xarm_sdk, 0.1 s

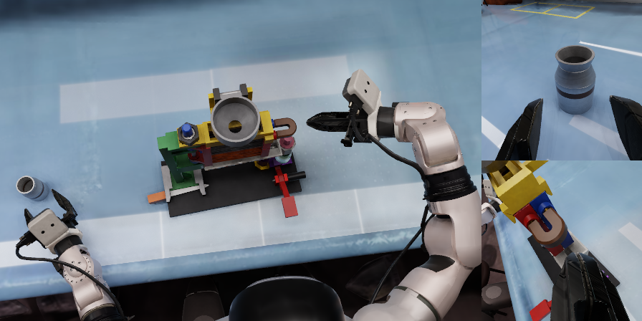R 351 -112 217, 27 85 -45, 82 -44 -35, 0. L 297 409 37, 80 53 -27, 55 -83 0, 56. Camera 86 37 952, 28 -3 -96, -10 -100 0
right.set_servo_cartesian([350.8, -111.9, 217.5, -141.8, -55.2, 28.8])
right.set_gripper_position(0)
left.set_servo_cartesian([297.2, 409.1, 37.5, -179.8, -74.6, 33.3])
left.set_gripper_position(569)

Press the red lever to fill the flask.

right.set_servo_cartesian([351.8, -114.1, 217.3, -142.4, -55.2, 28.7])
right.set_gripper_position(1)
left.set_servo_cartesian([297.4, 409.0, 37.7, -179.8, -74.7, 33.3])
left.set_gripper_position(581)
